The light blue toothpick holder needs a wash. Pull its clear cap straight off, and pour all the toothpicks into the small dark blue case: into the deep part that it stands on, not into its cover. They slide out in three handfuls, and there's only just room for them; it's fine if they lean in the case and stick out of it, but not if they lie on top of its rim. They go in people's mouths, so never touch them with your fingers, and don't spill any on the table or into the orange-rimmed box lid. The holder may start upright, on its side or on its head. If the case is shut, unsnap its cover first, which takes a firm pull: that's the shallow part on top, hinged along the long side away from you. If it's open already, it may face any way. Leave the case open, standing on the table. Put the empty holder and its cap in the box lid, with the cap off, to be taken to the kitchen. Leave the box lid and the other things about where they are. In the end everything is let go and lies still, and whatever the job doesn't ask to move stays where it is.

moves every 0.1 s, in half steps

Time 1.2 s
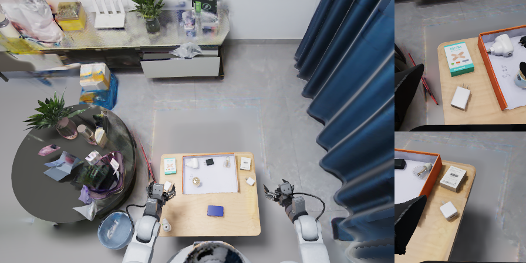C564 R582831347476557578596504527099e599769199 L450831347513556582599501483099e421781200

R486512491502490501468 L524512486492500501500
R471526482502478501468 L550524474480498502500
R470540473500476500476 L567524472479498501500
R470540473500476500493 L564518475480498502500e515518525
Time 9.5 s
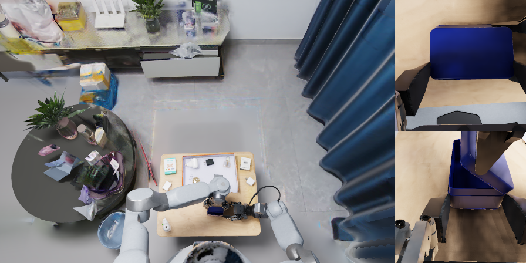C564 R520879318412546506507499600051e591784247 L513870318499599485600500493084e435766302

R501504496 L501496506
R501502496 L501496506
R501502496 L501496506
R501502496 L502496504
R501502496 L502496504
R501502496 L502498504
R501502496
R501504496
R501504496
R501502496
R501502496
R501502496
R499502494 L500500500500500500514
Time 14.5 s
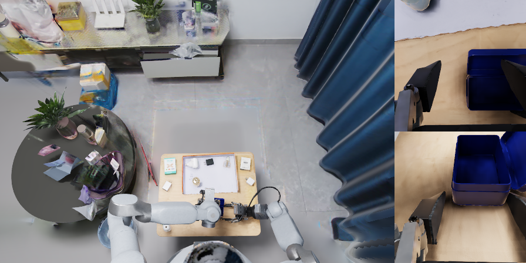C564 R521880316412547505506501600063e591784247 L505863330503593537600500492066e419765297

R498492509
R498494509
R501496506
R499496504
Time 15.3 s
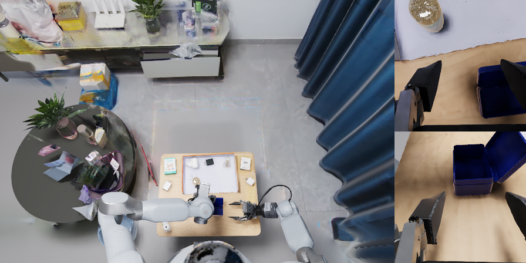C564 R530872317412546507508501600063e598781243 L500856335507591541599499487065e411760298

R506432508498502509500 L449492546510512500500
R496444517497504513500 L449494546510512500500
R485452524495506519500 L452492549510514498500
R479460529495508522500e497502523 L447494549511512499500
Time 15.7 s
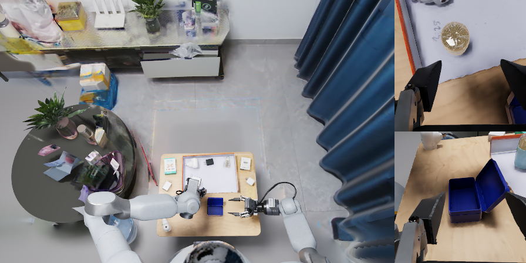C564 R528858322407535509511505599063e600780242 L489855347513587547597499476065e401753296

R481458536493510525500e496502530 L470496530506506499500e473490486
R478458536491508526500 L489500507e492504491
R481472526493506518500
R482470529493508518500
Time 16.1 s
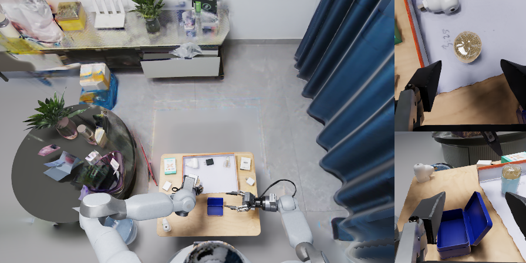C564 R524850328403520513516512598063e597781247 L486854349513587548597499475065e398752295

R481456536493510525500
R483466530495508519500e495500525
R484472529493506518500e498498524
R484472523493504518500
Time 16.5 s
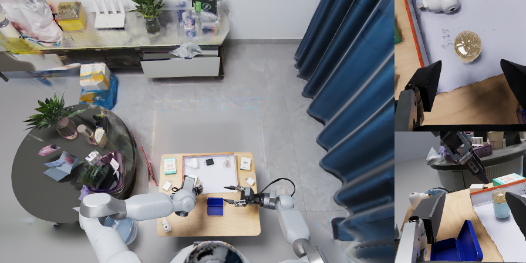C564 R521841335402505518519519596063e595782250 L486854349513587548597499475065e398752295

R477470525493506518500
R489484514495504509500
R494486513498504509500
R493482515497504510500e503496515
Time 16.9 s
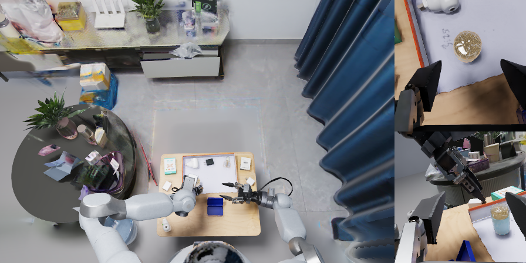C564 R518837338403497522521523595063e592783252 L486854349513587548597499475065e398752295

R490484515497504510500e505494517
R492492506498500506500
R493494505498500506500
R492492506498502506500
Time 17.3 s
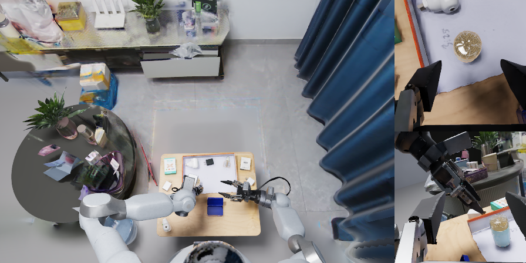C564 R517834340403492524521526594063e592783254 L486854349513587548597499475065e398752295

R492490509498502506500
R494490511498502506500e505496509
R496492507496502505500e507494511
hold
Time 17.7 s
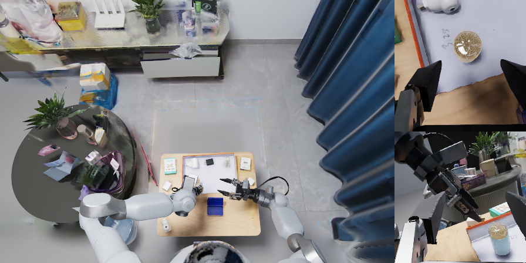C564 R516832342404489526522528594063e592782256 L486854349513587548597499475065e398752295

R498502496
R498502496
R498502496
hold
hold
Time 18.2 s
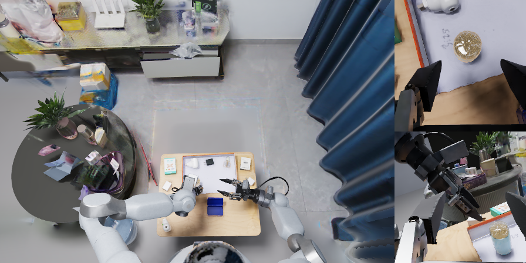C564 R516832342404489525521528593063e592782255 L486854349513587548597499475065e398752295

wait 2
L503524515
L505544525
L500550528
L495540522
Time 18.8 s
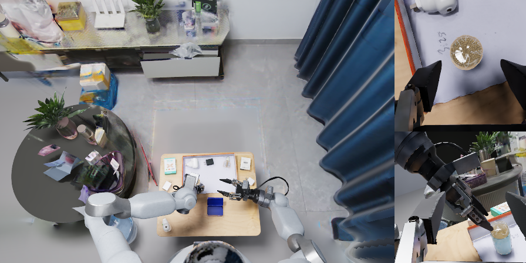C564 R516832342404489525521528593063e592782255 L488861353514587548597499474065e402755296

L498532519
L499526514
L500522513
L498518512
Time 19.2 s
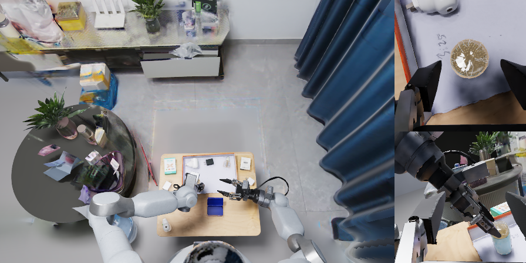C564 R516833342404489525521528593063e592782255 L488866355514587548597499474065e405756296

L500516510
L499516507e508514494
L499516507e508514494
L499516507
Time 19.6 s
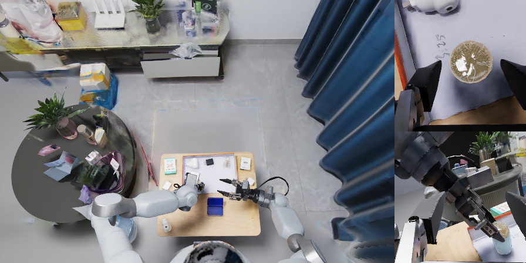C564 R516833342404489525521528593063e592782255 L488869356514587548597499474065e406758296

L499508507
L499502504
hold
hold
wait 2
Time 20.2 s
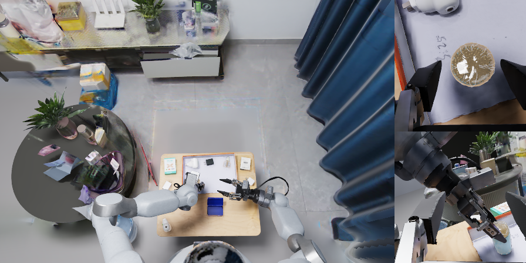C564 R516833342404489525521528593063e592782255 L488870357513587548597499475065e407759296

L500500500502500501460
L500500500502500501460
L501500498500500500460
L500502497500500500461
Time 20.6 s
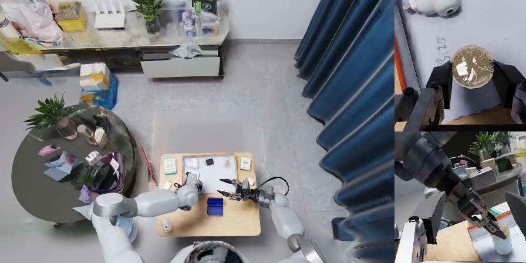C564 R516833342404489525521528593063e592782255 L488869358513586549597500475040e407759296

L498502499500500500461
L498502499500500500461
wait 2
L503458497498500496490
L504414495495500493490
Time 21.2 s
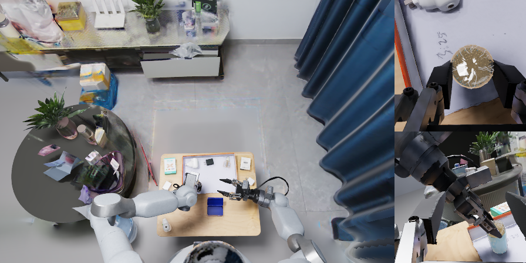C564 R516833342404489525521528593063e592782255 L487866356514587547597498475040e404757295

L515402504494502479490
L528418500490502468490e445472476
L515444491487500469490e450482467
L520450491487500466490
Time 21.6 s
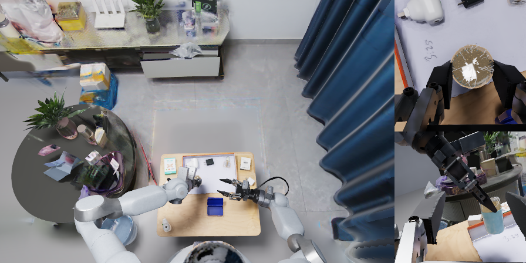C564 R516833342404489525521528593063e592782255 L490853355529587540595479475040e395751292

L519454490487500466490
L515454494485498467490
L516454493485500467490
L515454494488500467490
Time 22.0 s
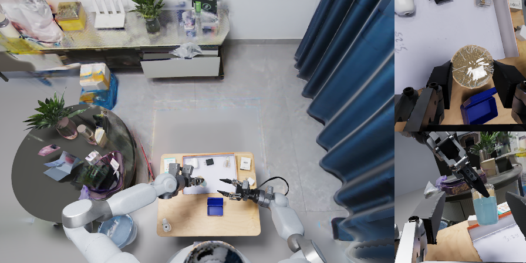C564 R516833342404489525521528593063e592782255 L495843352553580530585451479040e387747286

L511456496487498469490
L511458493487498469490
L511456496487500469490
L509458495485500467490
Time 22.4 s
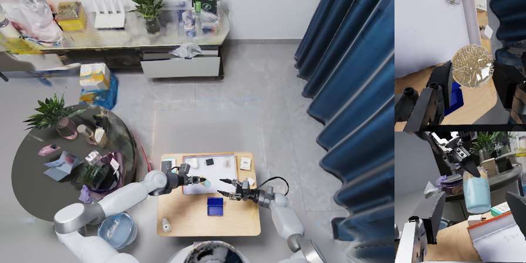C564 R516833342404489525521528593063e592782255 L498834349571568521571431486040e383745282

L510456498485498467490
L508460496486498470490
L506476499493498484490
L499494504
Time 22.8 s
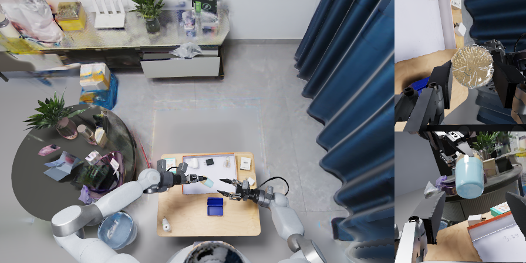C564 R516833342404489525521528593063e592782255 L500828347580557517559419492040e381745280

L499498504
L501496506
L501496506
L501496506
L500496503
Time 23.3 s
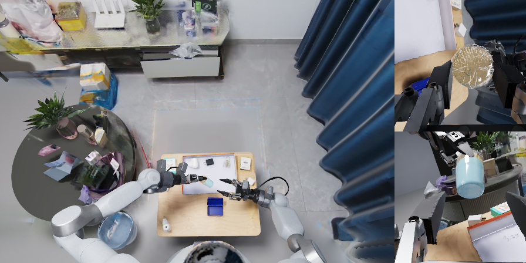C564 R516833342404489525521528593063e592782255 L500828348580557517559419492040e381745280

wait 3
R478498505
R461496507
R453492503
R463494504
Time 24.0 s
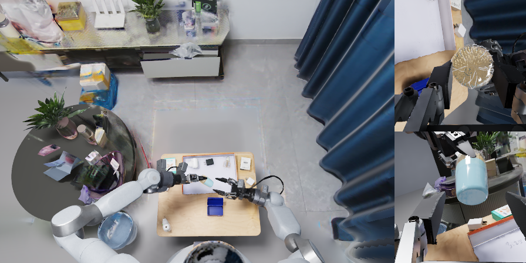C564 R511832343404489526522529593063e591783256 L500828348581557518559419492040e381745280

R479498501
R480498502
R483496505e500496513
R479496504e501496514
